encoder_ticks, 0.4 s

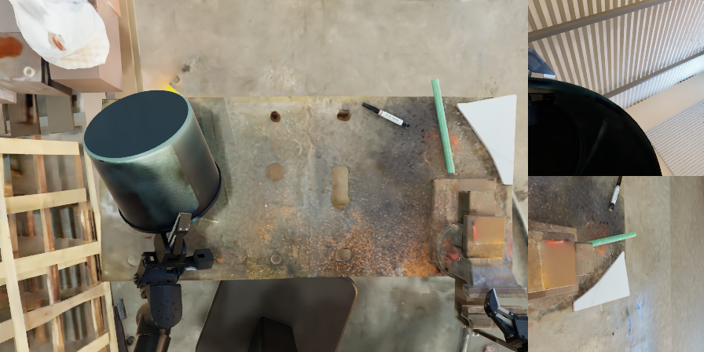R joints 22 -9 -23 -152 14 71 50, 362 -329 238, 79 21 -57, 27 -96 2, 107. L joints 47 22 14 -100 -87 19 62, 260 419 213, 87 -11 47, 45 57 -69, 12. Camera 398 290 1100, 1 -1 -100, 34 -94 2
2297,1942,1785,319,2205,2851,2611,107,2580,2297,2206,913,1056,2269,2751,12

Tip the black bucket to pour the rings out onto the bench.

2297,1942,1785,319,2205,2851,2611,107,2568,2307,2208,919,1059,2265,2747,0
